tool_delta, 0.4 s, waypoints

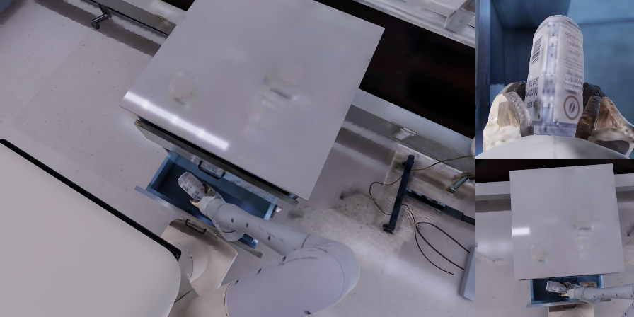R -160 1053 172, -52 70 49, 61 -9 78, 62. Camera 657, 0 96 29, 100 0 0

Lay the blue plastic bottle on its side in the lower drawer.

R478495525500500501459
